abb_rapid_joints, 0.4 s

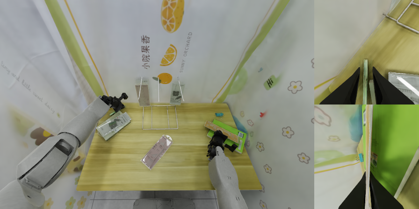R joints 13 -1 -4 92 -99 29 -10, 525 -360 46, 76 -51 -40, -33 23 -91, 7. L joints 39 34 -49 -49 8 18 36, 752 322 41, 47 -28 -84, -76 -60 -23, 31. Torso joints -213. Base. Head 0 53. Camera 161 60 828, 61 -1 -79, -1 -100 0
T_ROB_R: MoveAbsJ [13.4,-1.1,-3.6,91.6,-99.3,29.3,-9.9], vmax, fine, tool0;
T_ROB_R: g_MoveTo 6.9;
T_ROB_L: MoveAbsJ [38.9,34.0,-49.1,-48.7,7.6,17.7,36.0], vmax, fine, tool0;
T_ROB_L: g_MoveTo 30.9;
Set_torso [-213.4];
Set_base [0.0,0.0,0.0];
Set_head [0.0,53.1];

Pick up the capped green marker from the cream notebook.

T_ROB_R: MoveAbsJ [13.4,-1.2,-3.7,91.4,-99.3,29.3,-9.7], vmax, fine, tool0;
T_ROB_R: g_MoveTo 0.0;
T_ROB_L: MoveAbsJ [39.1,33.9,-49.1,-48.6,7.5,17.6,36.0], vmax, fine, tool0;
T_ROB_L: g_MoveTo 32.3;
